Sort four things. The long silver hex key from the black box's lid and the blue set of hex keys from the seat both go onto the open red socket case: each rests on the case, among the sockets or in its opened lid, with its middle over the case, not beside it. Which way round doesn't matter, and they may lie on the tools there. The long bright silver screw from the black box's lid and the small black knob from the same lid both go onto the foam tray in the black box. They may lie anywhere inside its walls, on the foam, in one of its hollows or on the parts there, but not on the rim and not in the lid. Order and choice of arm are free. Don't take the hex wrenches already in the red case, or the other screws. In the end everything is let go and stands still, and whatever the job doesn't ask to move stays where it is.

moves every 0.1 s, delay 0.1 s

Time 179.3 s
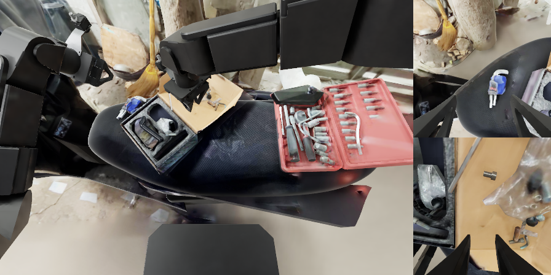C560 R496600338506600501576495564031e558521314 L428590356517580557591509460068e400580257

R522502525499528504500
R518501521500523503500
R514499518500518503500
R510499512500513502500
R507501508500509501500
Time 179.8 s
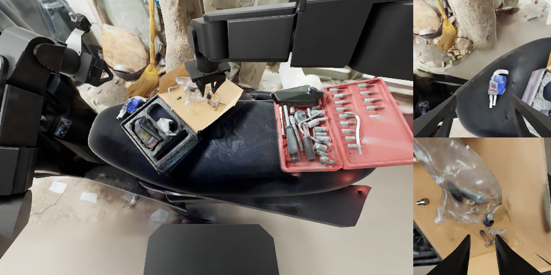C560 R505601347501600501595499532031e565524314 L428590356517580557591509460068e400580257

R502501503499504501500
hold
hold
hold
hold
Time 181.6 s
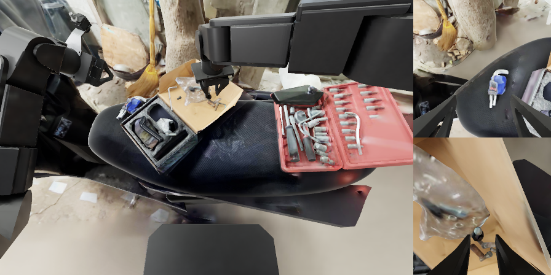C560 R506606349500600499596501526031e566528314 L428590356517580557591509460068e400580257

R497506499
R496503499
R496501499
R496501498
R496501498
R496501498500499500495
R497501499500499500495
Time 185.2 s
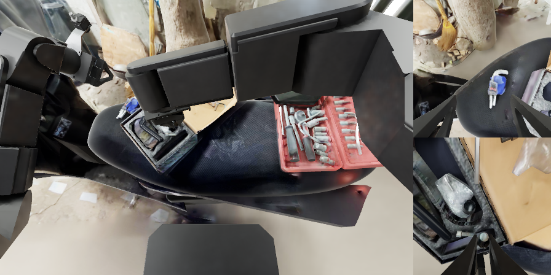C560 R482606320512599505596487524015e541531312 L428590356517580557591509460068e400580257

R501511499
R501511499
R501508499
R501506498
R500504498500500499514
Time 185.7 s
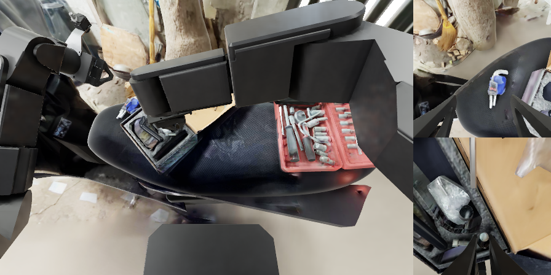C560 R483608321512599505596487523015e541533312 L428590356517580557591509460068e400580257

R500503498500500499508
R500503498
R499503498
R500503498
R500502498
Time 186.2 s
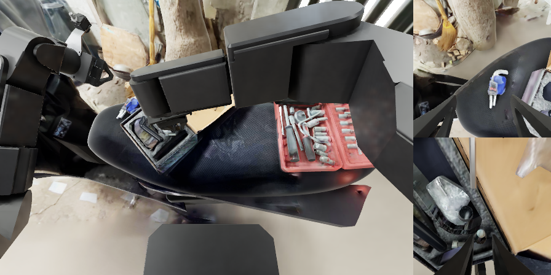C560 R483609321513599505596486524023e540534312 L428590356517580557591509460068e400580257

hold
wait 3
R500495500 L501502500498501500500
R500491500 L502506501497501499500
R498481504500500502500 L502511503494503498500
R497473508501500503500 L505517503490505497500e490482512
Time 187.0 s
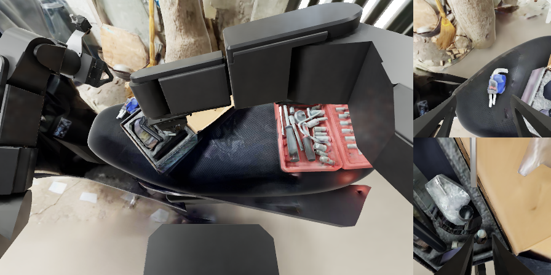C560 R483609320513599504596486524023e540533312 L429593355520583553590506457068e400579259

R495472522504500505500 L505525505486505497500e489477518
R491476532505501507500 L499531504483506500500
R492487541505503509500 L502532505482506497500
R493492552506505510500 L505533506482506496500
R496495550504506509500 L509530506484506496500e504479529
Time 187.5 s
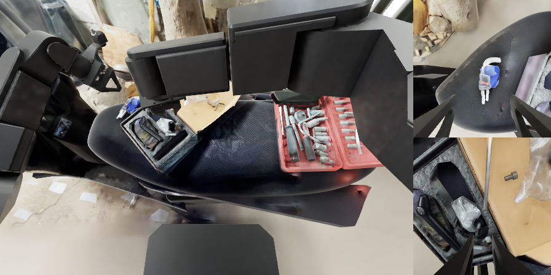C560 R476601333500599511597497525023e541531312 L430606356529592526584489447068e398571268

R499499543503506507500 L511528505486505496500e504477528
R499501532502505506500 L501522502489504501500
R498500526501504505500e502510499 L497517502490501499500
R499498519501503504500e502508499 L503511503494502498500
R498500509499503504500 L509507505496502498500e503485515
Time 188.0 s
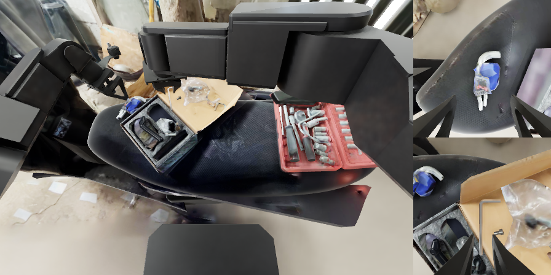C560 R475601349493598517598504520023e543533312 L432615357533594508580476445068e401565277

R497498503 L508504502498501499500e500487510
R498498501 L498501501499501503500
R498498500 L494498501
R499498500 L496498501
R498498500 L497497501
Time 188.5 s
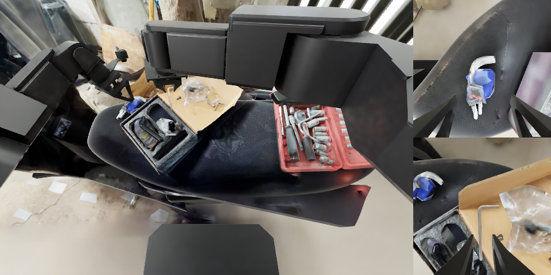C560 R475601350491598517598505519023e543534312 L435618357535594503578473444068e402562280

R498498500 L498497501
L498497502
L499497501
L500498501
hold
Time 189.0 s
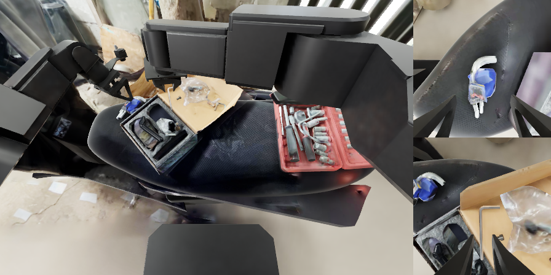C560 R474601350490598517598506519023e542534312 L435617358534594504578474444068e402562280

hold
R500501499 L501502500
R499503499 L502504501
R498505498 L504508502
R498506497500499499500 L506511502e503492508
R498507497 L508513502e503491509
R498507499 L506514500499503502500
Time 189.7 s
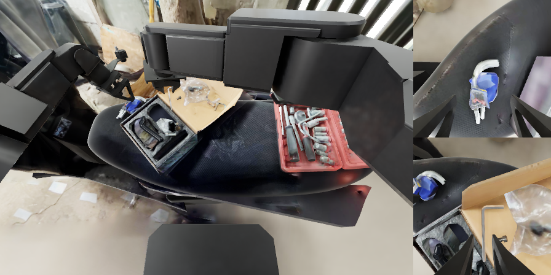C560 R473603349490598516598507520023e542536311 L437620359535593505578473443068e402561282

R500508500 L503516499
R501508500500499499500 L507515501
R501508500 L511514500
R502508501 L514513500
R502507500 L511510500
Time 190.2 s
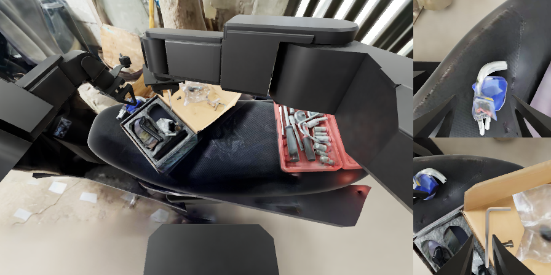C560 R472606349489598515598508520023e541537311 L436625359534594505579474444068e403560283

R502506500 L509509499
R502503501 L508506499e504497505
R502502501 L509504499e503497505
R502501501 L505501500
R502501501 L504500501
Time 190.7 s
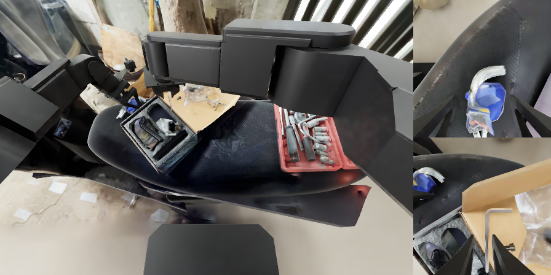C560 R473607349489598515598508520023e541538311 L438628358535594504578474443068e405560285

R501501501501500499494 L504499501500500500494
R501500501501500500494 L504500501499500500494
R500500500500500500489 L503500501500501499488
R500500499500500500491 L503500501500500499488
R500499500500500500493 L504500500500500500488
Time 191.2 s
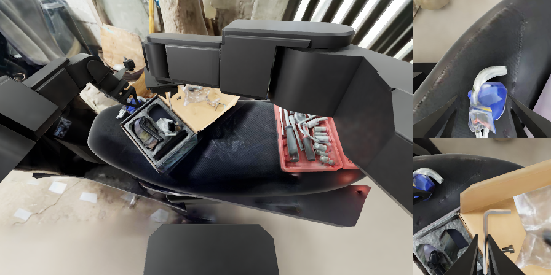C560 R473607349490598516598507520005e541538311 L437628359535594504578474444053e405560285

L505501499500501500488
L503501499500501500488
L503501499500501499488
R500500500500500500504 L502501499500500500494
L502501499499500500494
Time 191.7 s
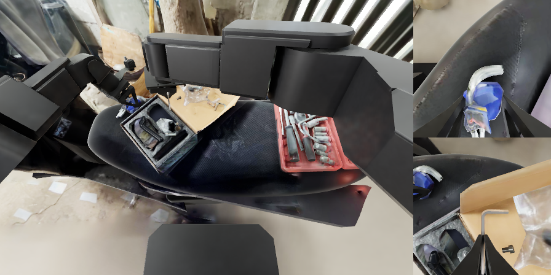C560 R473607349490598516598507520004e541538311 L438628359535594504578474444045e405560285

L501501499499500500494
L501501499500500500504
L500500500
hold
R500495500 L499498500
R500490500 L500496500
R499477500 L501490500
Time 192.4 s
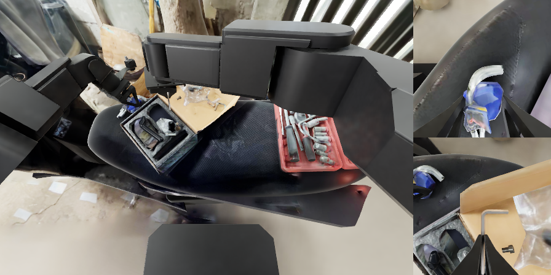C560 R473607349490598516598507520004e541537311 L438628359535594504578474444045e405560285

R499465501 L500485500
R504449502502498501500 L500478501
R513443503 L496474501
R529452497503500500500 L491466502
R538460491503501500500 L490460504e481478496
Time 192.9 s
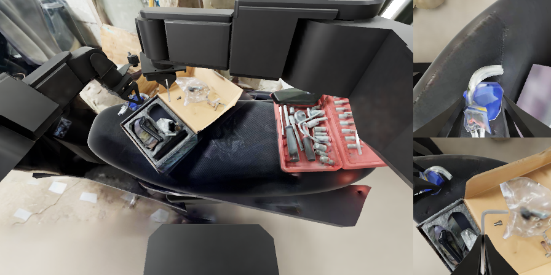C560 R478591348493598516598504519004e549529313 L441621358534594501578472443045e403558285

R549472482502500499500 L492453505503500500500e481472498
R556478479502500498500 L491448506504501502500
R561483476502500498500e561491496 L498449503503501500500
R562485476502500498500e561492492 L501450501503502499500
R562488475503500498500 L507452501504502499500e487470500
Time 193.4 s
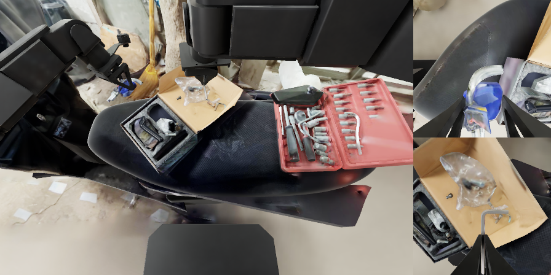C560 R507584338497598518599500513004e574523312 L442602357535594500577471443045e398550284

R562489475503500498500 L509455500504501499500e487467501
R562488475503500497500 L510463494503503503500
R564485477503501497500 L519471490
R563484478504501497500 L529476488502503499500
R564485478504501497500 L534478487503504499500e498481505
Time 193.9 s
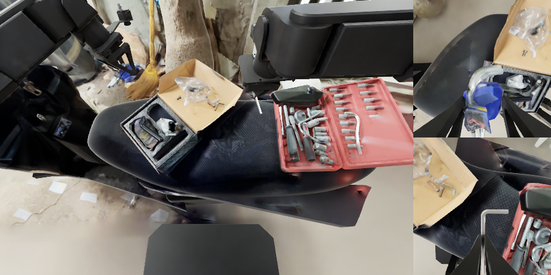C560 R539582326504598520600495508004e602520302 L451588354537593501576471442045e395543285

R564487477503501497500 L538483486502504499500e501480508
R565487477503502497500 L536487484502505502500
R565487477503503497500 L538491484501503499500
R564487477504503497500 L544492483502504498500
R562487478504503497500 L549493482502505498500e513489515
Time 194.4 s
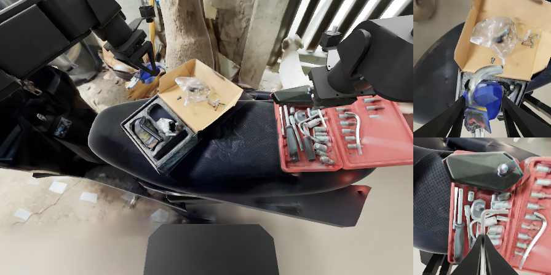C560 R571580315510597522599489503004e627514281 L470583348538592501574470439045e398539289

R560488478503503497500 L546495481501505499500e514485516
R554492481502502498500 L540492482501505501500
R548497483 L543488486502504498500
R538505487502502500500 L544490484502505498500
R532510491502503500500 L544491484502504499500e522490518
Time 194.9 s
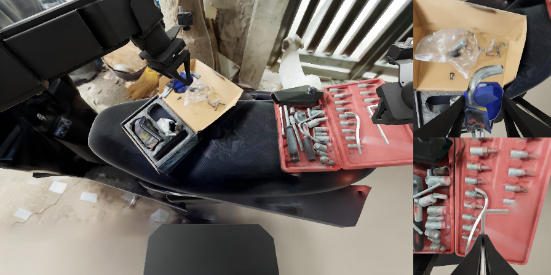C560 R594579306513596523599486502004e643509256 L490583339540592498570468437045e406538296

R520515495 L543492484502504499500e524487518
R513521496 L541490484502505500500
R506517497 L542491484502504498500
R504513498 L543491484502504498500
R502509499 L543491484502504499500
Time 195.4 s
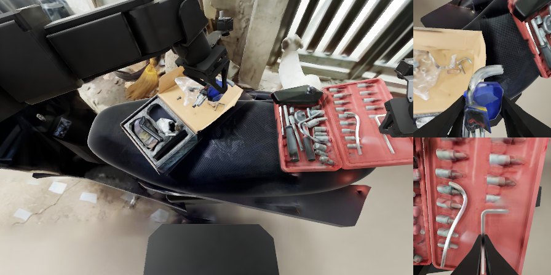C560 R601587305514596526599486500004e645511249 L513581330542591496567466433045e421538304

R502509498 L543492484502503499500e533492515
R500505499 L542491485502503499500e534491514
R500502499 L540491485501504499500
R500501500500501500514e501504499 L541493485501503498500
R500501500500501500511 L541494486501503499500
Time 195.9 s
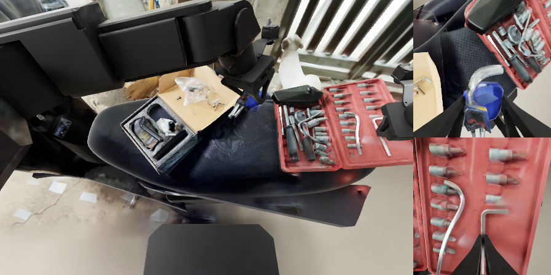C560 R601590304514596525599485500007e645512250 L534580321543590494562466430045e438538310

R500499501500500500507 L540495488
R501497502 L540495490501501499500
R501493503 L537496491
R501489503 L533497492501501500500
R501478504502499501500 L529501493
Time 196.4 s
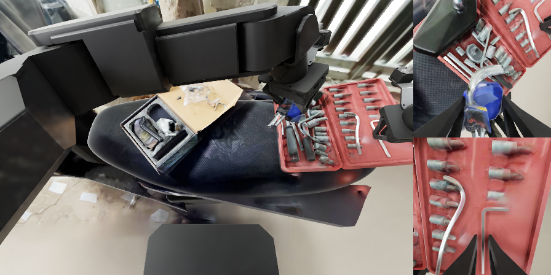C560 R601589304514596523599486500014e646512248 L554578313545589492559464427045e456539313

R501471503501498502500 L528503495
R509464503502496503500 L524506496
R514462503502494504500 L521510496
R528468503501496504500 L514514498
R537476505500496505500 L510518497
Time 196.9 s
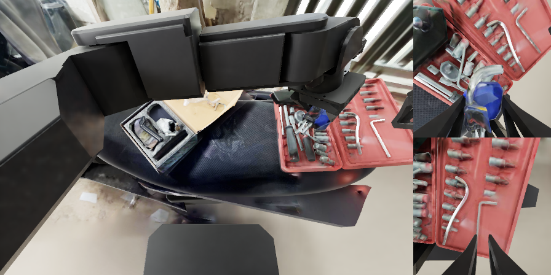C560 R603577304506597522599491512014e647509239 L566580310545589494558466426045e468539312

R541483505500498505500 L504519498
R542486505501500504500 L502516500
R534489504500499503500 L500513501
R528490504500500502500 L500512501
R520491504 L500511500
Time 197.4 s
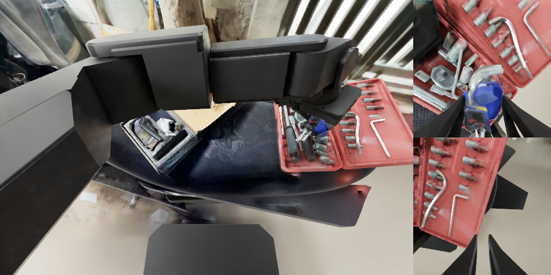C560 R618572305496598519597500522014e649508225 L568587310544589494559466427045e471543311

R515492502501501501500 L499511501
R509494500 L499509500
R507494501 L499508501
R504495500 L499505501
R503495500 L499504501
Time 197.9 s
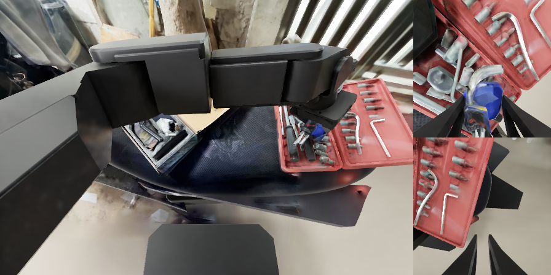C560 R621571305495598519597501522014e649508223 L568589309544589494559466427045e471544310

R503495500 L499504501
R503495500 L499504501
R502496500 L499504501
R501498500 L499503500
L499503500
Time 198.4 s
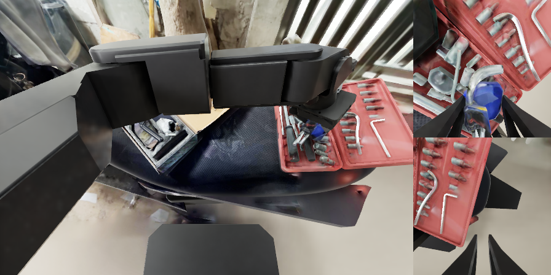C560 R622570305495598520598500522014e649508223 L568590310544589494559466427045e471545310

L499503500
L499502500
L499501500500500500516
L500500501500500500516
L498496501500500500512
L497490503
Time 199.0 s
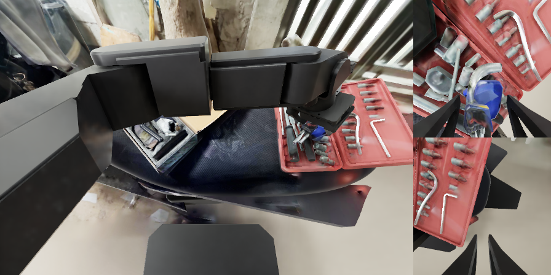C560 R622570305495598520598500522014e649508223 L568591309544589493559465427060e470545310

L493481503
L489473504
L487465505
L484461511503500499500
L486466509503500499500
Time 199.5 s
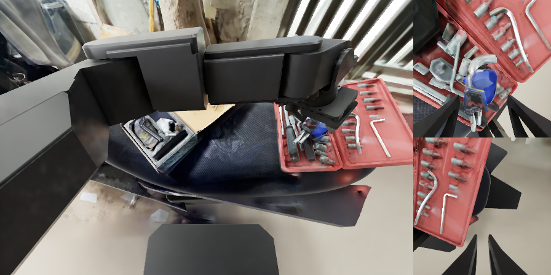C560 R622570305495598520598500522014e649508223 L564583309543590492559465428060e468542311

L488472507
L491478505
L493481506
L495485506
L496488505
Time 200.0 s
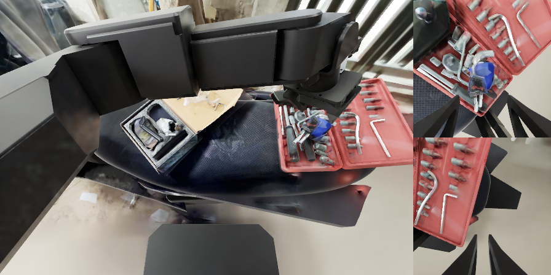C560 R622570305495598520598500522014e649508223 L562578309544590493559465427060e465538313

L496489505
L496489505
L496490505
L496489505
L497492505
L499496502
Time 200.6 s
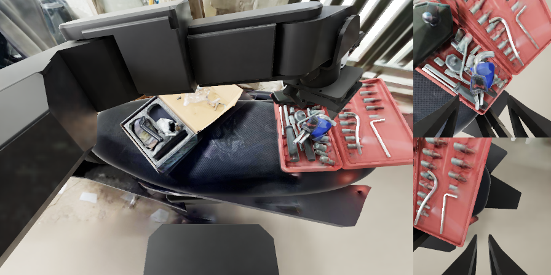C560 R622570305495598520598500522014e649508223 L561575311544589494559466427060e464537313

hold
hold
hold
hold
hold
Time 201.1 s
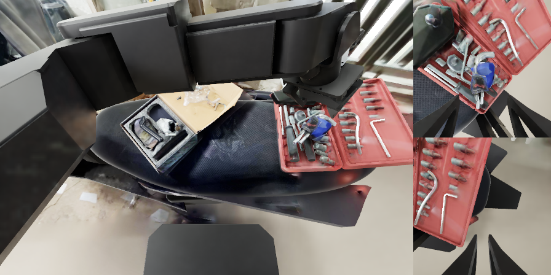C560 R622570305495598520598500522014e649508223 L561575311544589494559466427060e464536313

hold
hold
hold
hold
hold
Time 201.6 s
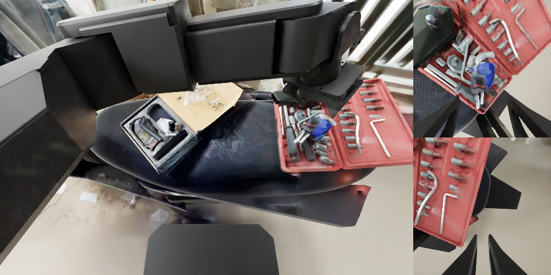C560 R622570305495598520598500522014e649508223 L561575311544589494559466427060e464536313

hold
hold
hold
hold
hold
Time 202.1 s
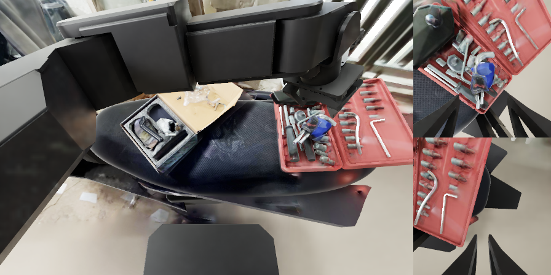C560 R622570305495598520598500522014e649508223 L561575311544589494559466427060e464536313

done
